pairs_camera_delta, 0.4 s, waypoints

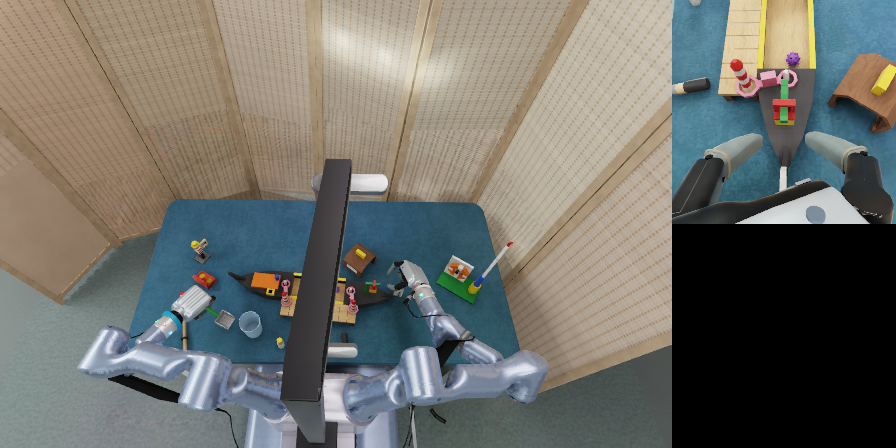R 181 189 1262, -67 37 65, 10 -82 57, 33, tips 3 71 132, 5 127 139, -7 87 84, -25 86 81, -44 91 80. L -445 292 1286, 8 41 91, 58 -76 29, 14, tips -1 74 134, 1 113 141, 11 83 87, 29 83 82, 48 89 80. Camera 1333, 2 -55 -83

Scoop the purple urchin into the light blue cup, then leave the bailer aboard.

R: position x=+0 y=+0 z=+0 rotation rx=+0.0 ry=+0.0 rz=+0.0 grip=+6 thumb thumb_x=+0 thumb_y=+0 thumb_z=+0 index index_x=+0 index_y=+0 index_z=+0 | L: position x=+37 y=-35 z=+5 rotation rx=+0.2 ry=-1.2 rz=-0.8 grip=-14 index index_x=+0 index_y=+0 index_z=+0
